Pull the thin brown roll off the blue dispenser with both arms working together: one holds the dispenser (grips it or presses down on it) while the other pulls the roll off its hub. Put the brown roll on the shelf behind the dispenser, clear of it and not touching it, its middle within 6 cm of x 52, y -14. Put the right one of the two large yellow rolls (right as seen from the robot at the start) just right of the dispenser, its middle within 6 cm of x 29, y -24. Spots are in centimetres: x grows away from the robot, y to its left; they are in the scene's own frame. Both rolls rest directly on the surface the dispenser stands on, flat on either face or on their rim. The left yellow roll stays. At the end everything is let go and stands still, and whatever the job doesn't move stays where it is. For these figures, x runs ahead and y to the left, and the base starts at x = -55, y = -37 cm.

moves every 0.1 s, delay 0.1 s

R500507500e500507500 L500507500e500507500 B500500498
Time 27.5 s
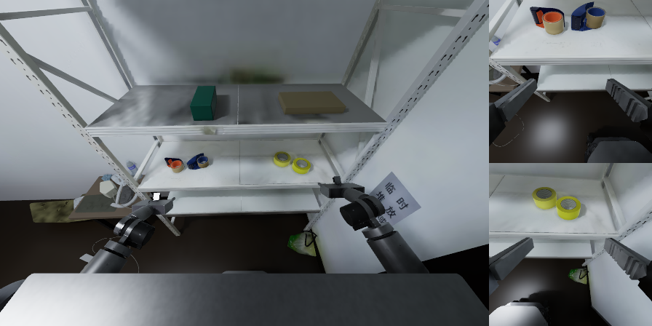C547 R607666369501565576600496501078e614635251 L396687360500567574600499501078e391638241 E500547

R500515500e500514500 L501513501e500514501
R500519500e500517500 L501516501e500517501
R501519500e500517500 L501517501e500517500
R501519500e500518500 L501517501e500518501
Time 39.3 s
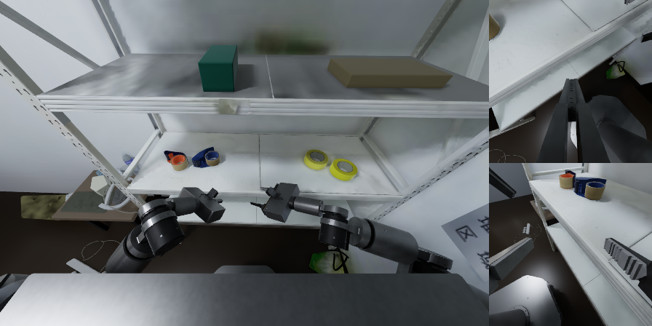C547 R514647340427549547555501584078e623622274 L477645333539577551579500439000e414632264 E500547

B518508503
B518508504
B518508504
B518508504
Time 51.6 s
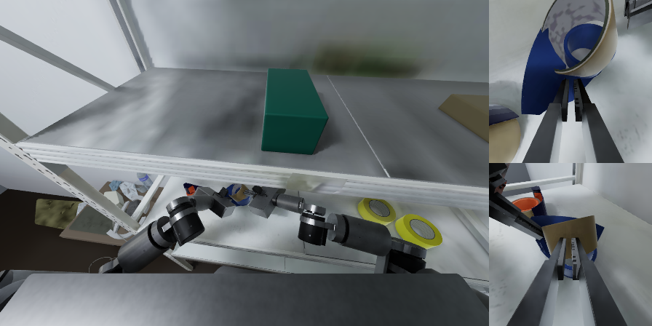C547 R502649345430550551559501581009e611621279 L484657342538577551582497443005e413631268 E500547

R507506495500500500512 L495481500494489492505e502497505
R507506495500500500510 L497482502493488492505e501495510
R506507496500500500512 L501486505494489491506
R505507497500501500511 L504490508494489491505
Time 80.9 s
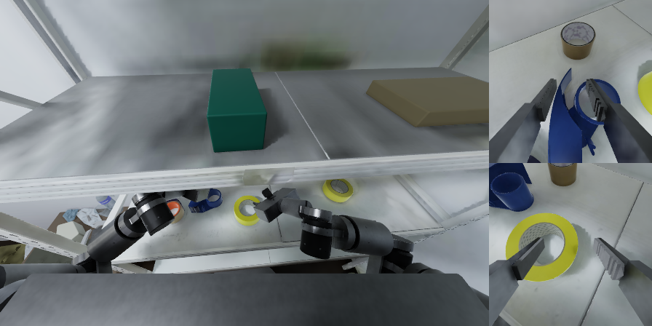C547 R517648336460574554581501558054e604619283 L456647355528572564591502458033e393629274 E500547

hold
hold
hold
hold
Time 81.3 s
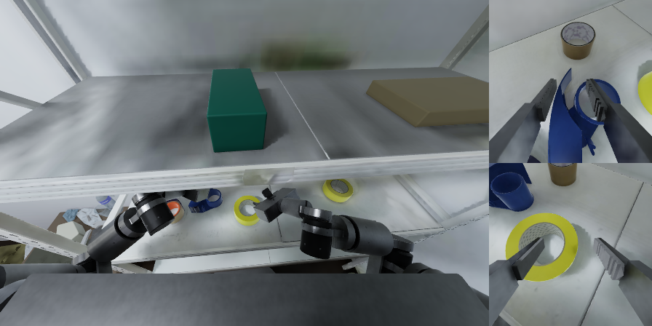C547 R517648336460574554581501558054e604619283 L456647355528572564591502458033e393629274 E500547

hold
hold
hold
hold
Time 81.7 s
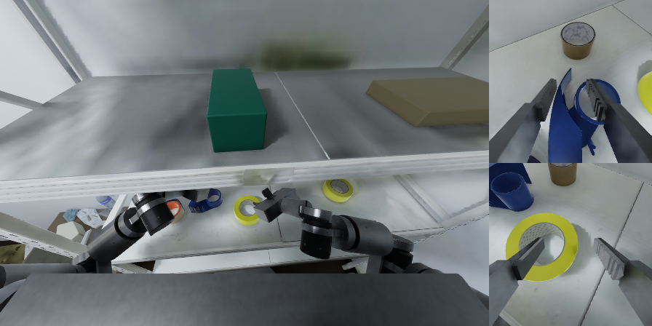C547 R517648336460574554581501558054e604619283 L456647355528572564591502458033e393629274 E500547

hold
hold
hold
hold
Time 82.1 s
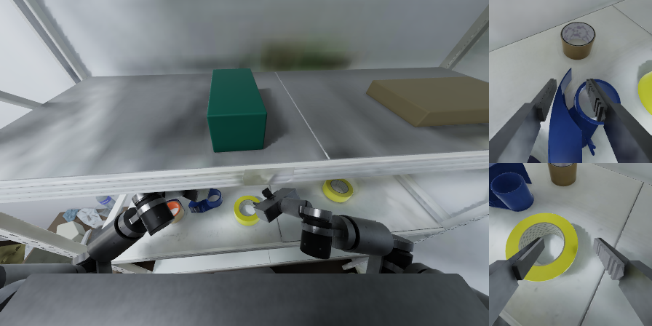C547 R517648336460574554581501558054e604619283 L456647355528572564591502458033e393629274 E500547

done
